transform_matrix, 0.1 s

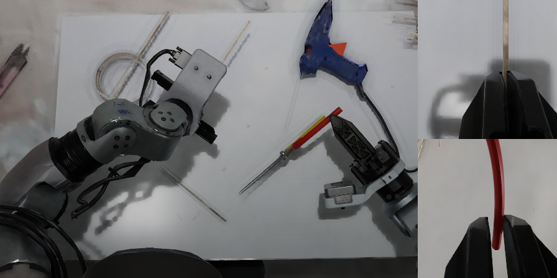R 273 -223 128, 75 66 -1, -19 24 95, 6. L 320 -37 63, 50 -36 -78, -55 -83 3, 2. Camera 143 2 846, 13 -6 -99, 2 -100 7
right matrix: -0.632 -0.195 0.750 0.273 0.711 0.240 0.661 -0.223 -0.309 0.951 -0.013 0.128; gripper: 0.006
left matrix: 0.663 -0.553 0.504 0.320 -0.418 -0.832 -0.364 -0.037 0.621 0.031 -0.784 0.063; gripper: 0.002

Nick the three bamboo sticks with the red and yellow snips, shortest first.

right matrix: -0.632 -0.194 0.750 0.273 0.711 0.240 0.661 -0.223 -0.308 0.951 -0.013 0.128; gripper: 0.000
left matrix: 0.498 -0.774 0.390 0.306 -0.576 -0.632 -0.518 -0.032 0.648 0.034 -0.761 0.083; gripper: 0.000
